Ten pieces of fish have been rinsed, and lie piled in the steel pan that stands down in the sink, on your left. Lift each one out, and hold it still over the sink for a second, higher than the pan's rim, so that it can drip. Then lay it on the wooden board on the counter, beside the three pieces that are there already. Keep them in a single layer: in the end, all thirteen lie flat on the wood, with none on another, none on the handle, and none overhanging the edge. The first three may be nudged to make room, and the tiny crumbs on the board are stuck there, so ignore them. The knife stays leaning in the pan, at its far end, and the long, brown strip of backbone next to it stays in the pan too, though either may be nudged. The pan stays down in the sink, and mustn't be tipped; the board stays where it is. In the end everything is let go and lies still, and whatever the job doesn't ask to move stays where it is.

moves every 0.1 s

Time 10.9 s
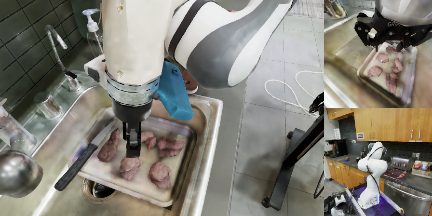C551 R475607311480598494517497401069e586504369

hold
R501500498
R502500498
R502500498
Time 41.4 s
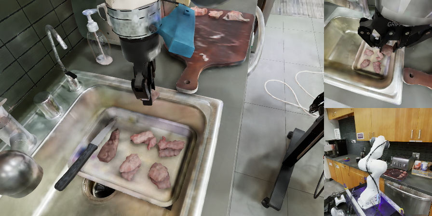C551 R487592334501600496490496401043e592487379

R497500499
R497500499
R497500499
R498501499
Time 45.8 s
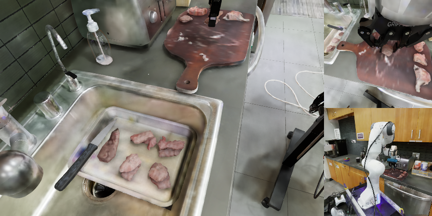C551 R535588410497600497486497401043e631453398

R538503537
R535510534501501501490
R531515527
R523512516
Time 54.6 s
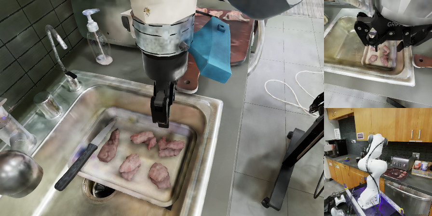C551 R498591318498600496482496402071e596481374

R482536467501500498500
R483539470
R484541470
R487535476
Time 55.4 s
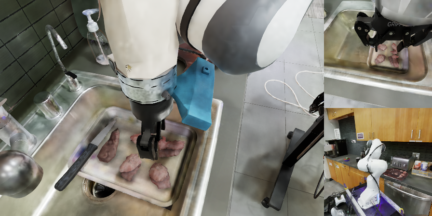C551 R492603307499600495481495402071e590496367

R496528487
R497526488502499498500
R498524489502499498500
R498524489
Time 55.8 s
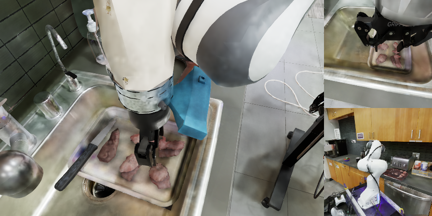C551 R491606305499600495481495402071e589500365

R499525489
R500524489
R500522490
R501519492
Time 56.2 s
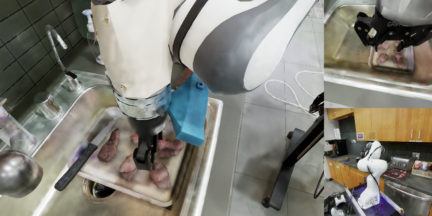C551 R490608304500600495481495402071e588503364

R501517493
R502516494503499499500
R502516494503499499500
R502514493
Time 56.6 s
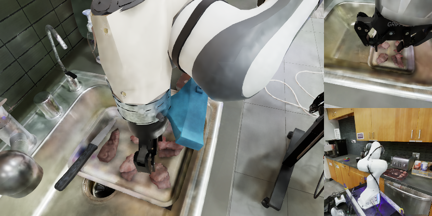C551 R490610303500600497481497402071e588504362

R501510494
R500505497
hold
R500498502
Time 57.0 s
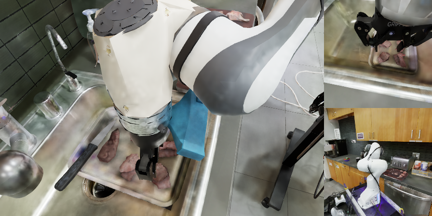C551 R490613302500600498482498402071e588507360

R501497502
R502498501
R503499501
R503499500
R503499500
R503499500
R503499500
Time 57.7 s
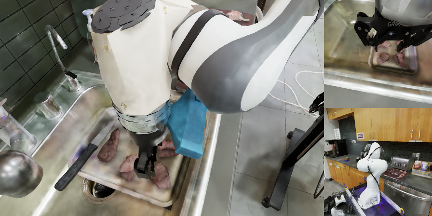C551 R490612302500600498481498402071e588507360

R503499500
R503499500
R503499500
R502498500
R502498500
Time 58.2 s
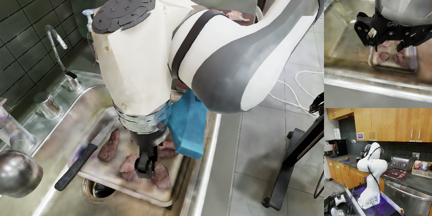C551 R490613302501600498481498402071e588507361

R501498500
hold
hold
hold
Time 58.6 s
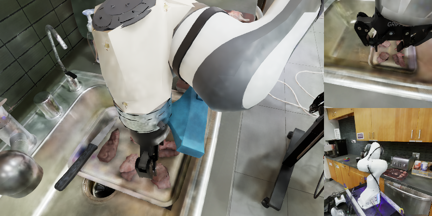C551 R491612302501600498481498402071e588506361

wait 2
R499515499
R500530499
R499532499
R496542498
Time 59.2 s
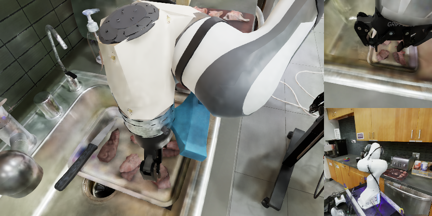C551 R493617302502600498481498402071e588508361

R493547498
R491546498
R489543497499499503500
R487533497500499503500
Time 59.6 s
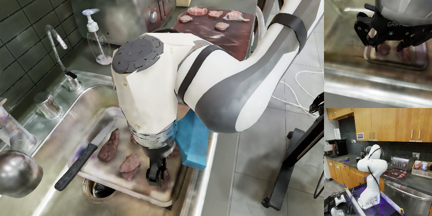C551 R494628303504600497481497402071e586514361

R486525496500499504500
R486516496501499504500
R487510496501499504500
R488507496501499504500
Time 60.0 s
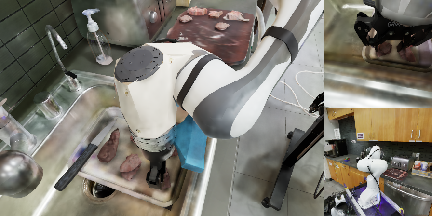C551 R494631303504600496481497402071e586517360

R488507496501499504500
R489507497501500504500
R489508497501500503500
R490507497501500503460
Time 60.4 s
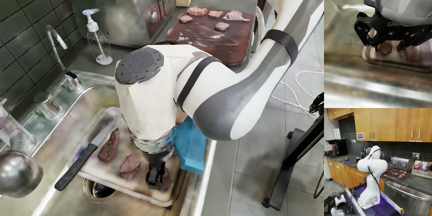C551 R493632302502600496481497402070e586518360

R491505498501500503460
R493502499501500502460
R495499500501500501460
R497498502501500500460
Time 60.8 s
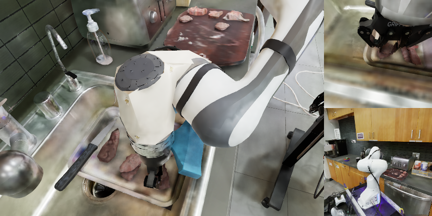C551 R491633301500600496482496402045e586521358

R500499502501500500460
R502499503501500499460
R503499502501500499460
R503499502
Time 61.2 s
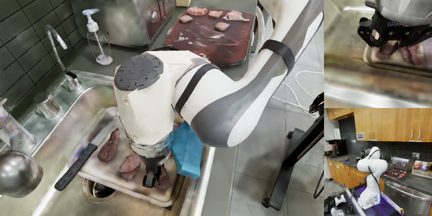C551 R490633301500600497482497402045e586521358

R503499502
R502498501
R502498501
R502487501
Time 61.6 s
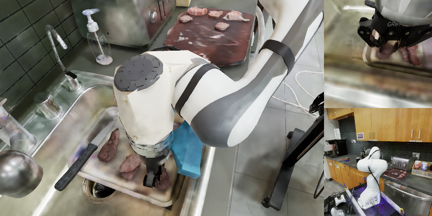C551 R491633302500600497482497402045e586521358

R501475500
R501456503
R502440506
R504433519
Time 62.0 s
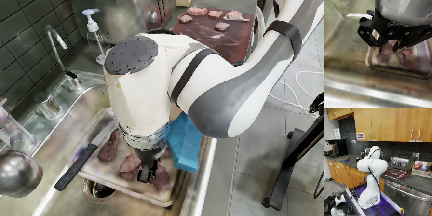C551 R488623302499600498482498402045e587516359

R507432531
R508440546
R510448556498500497490
R511455559498499497490
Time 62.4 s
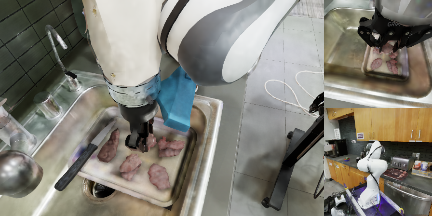C551 R484606315497600500481499402045e588502366

R512458559497499497490
R514461552497499497490
R514463546497499497490
R516474528497499497490
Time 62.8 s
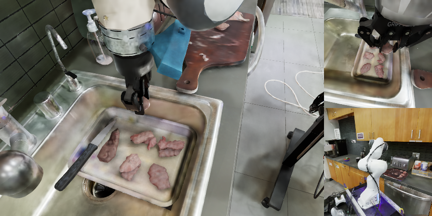C551 R483595332498600500481500402045e590493374

R516484512497498497490
R516493499497498497490
R515497494496499498490
R513498494496499498490
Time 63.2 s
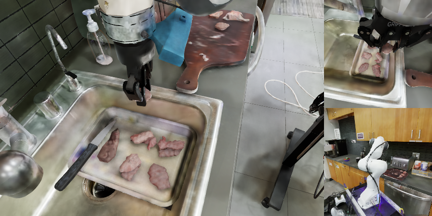C551 R484593334499600500481500402045e591490376

R511497496496500498490
R508496497497500499490
R505496499
R502498500
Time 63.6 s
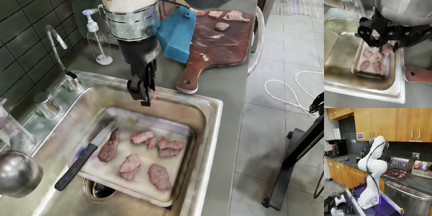C551 R487592334501600498482498402045e592488377

hold
R498502499
R498502499
R498502499
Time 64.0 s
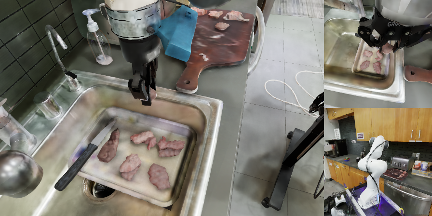C551 R487592334501600497482497402045e592487377

R498501499
R498501499
R498501499
R498501499
R498501499
R498501499
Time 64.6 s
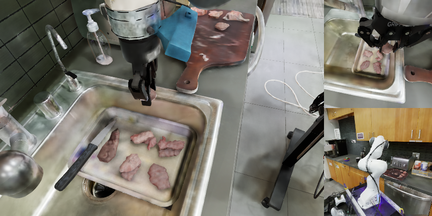C551 R487592334501600497482497402045e592487377

R498501499
R498501499
R498501499
R498501499
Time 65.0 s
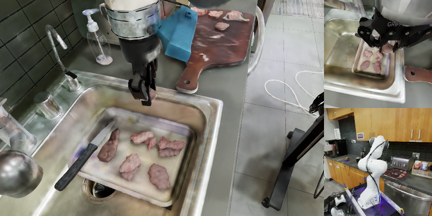C551 R487592334501600497482497402045e592487377

R498501499
R498501499
R498501499
hold
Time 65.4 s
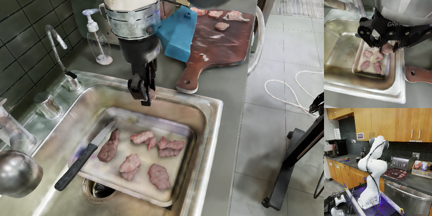C551 R487592334500600497482497402045e592487377

hold
hold
hold
hold
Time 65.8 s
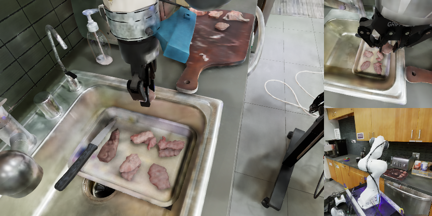C551 R487592333500600497481497402045e592488377

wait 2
R501499502
R501499502
R511499513
R521498524
R526497528
R533494535
R539491538
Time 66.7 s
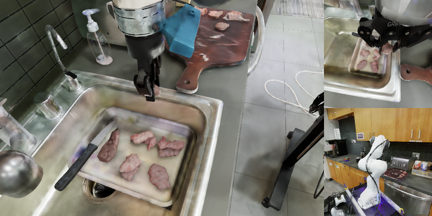C551 R490593340501600498481498402045e594484380

R544490539500498500490
R549490540
R551490539
R551490538
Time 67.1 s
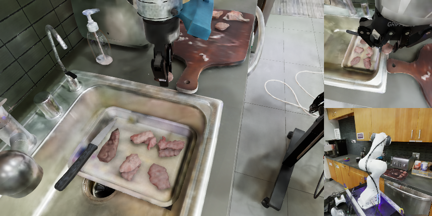C551 R499592351502600498481499402045e600475385

R552490538
R552490538
R551491537
R551491537500498501490
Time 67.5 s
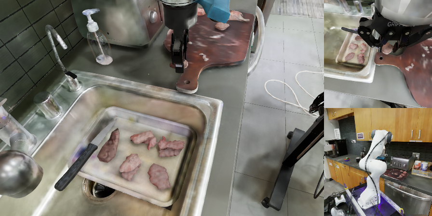C551 R509591362502600498482499402045e608467389

R550491537
R550491536
R549490536
R549490537
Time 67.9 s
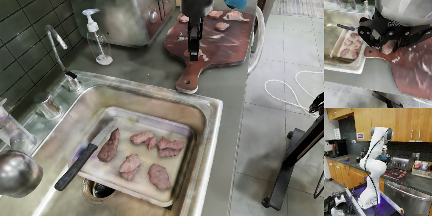C551 R519591373503600499483499402045e615461391

R549491536
R549491537499499501490
R549491537
R548491536
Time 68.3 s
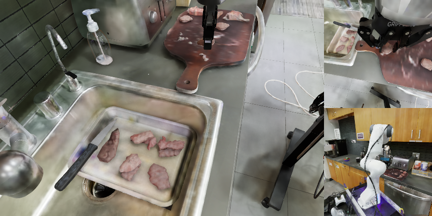C551 R529589383504600498483499401045e623456393

R547491537
R547492537501499501490
R547492537
R547492538
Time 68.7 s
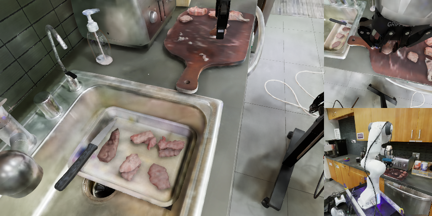C551 R540588394505600498484499401045e631452393

R546492538
R546492538
R546494538
R546495538
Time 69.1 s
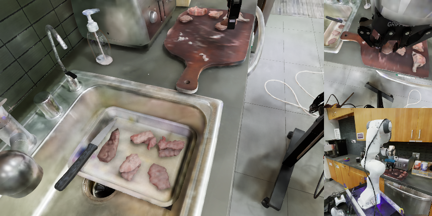C551 R550588405505600498484499401045e638449392

R545496536
R541505532
R535512527501499502490
R530517522
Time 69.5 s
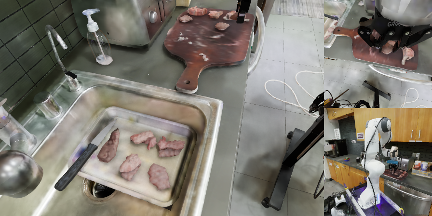C551 R559589414505600498484499401045e642448392

R522514514
R516515510
R511516507
R509518507
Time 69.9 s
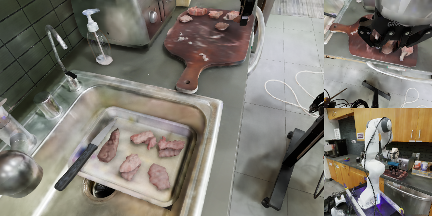C551 R562593416504600498484498401045e642448393

R509518507
R509516508
R508515508
R508513508
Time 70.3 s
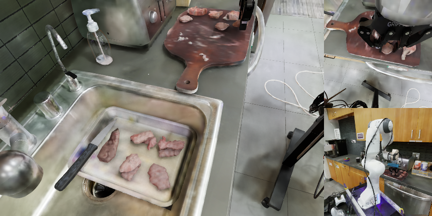C551 R562597416504600497484498401045e639449395

R508513507
R508512507
R507509506
R507506506
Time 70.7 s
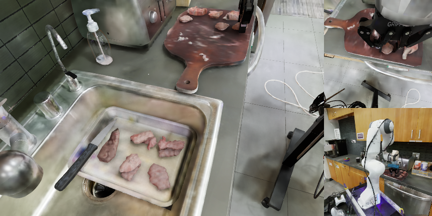C551 R562600417504600497485498401045e637450396

R507504506
R507502506
R507502506
R506502505
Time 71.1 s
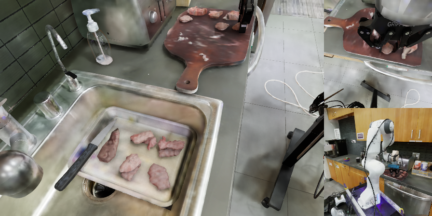C551 R563600418504600498485499401045e637450397

R505501502
R503500500
R501498499
R500498499
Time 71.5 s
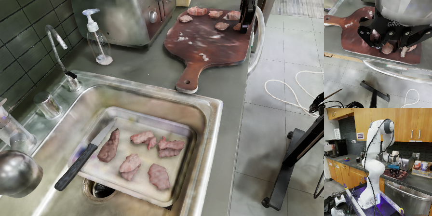C551 R564601418503600499485499401045e637450397

R500497499
R500497499
R500497499
R500498499
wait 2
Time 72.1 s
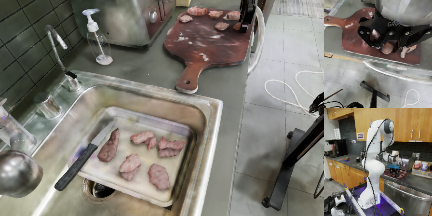C551 R564600418503600499485499401045e637450397

hold
hold
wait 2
R500500500500500500515
R500500500500500500515
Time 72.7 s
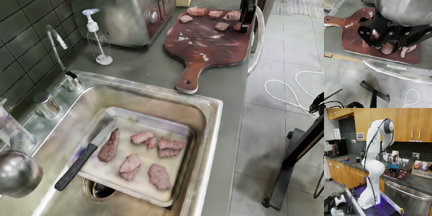C551 R564600418503600499485499401048e637450397

R500500500500500500515
R500500500500500500508
hold
hold
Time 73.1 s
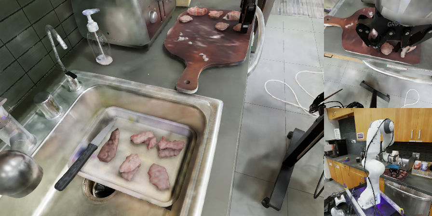C551 R564600418503600499485499401059e638450396

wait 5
R500483499
R499466498
R489455484500495501500
R478449470499491503500
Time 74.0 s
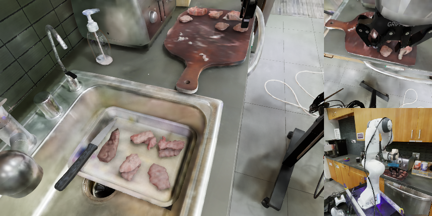C551 R563593417502600501486501401059e642448393

R470463460498489504500
R467479455496488503500
R467493454496489502500
R474501466495491501500
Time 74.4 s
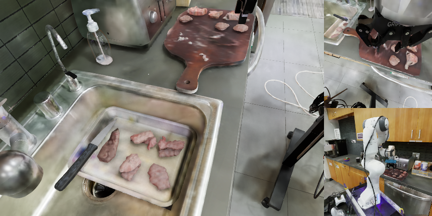C551 R555585406498600502496502400059e646447388

R472505466495492501500
R468507464495492501500
R463508459495491502500
R467508465495492501500
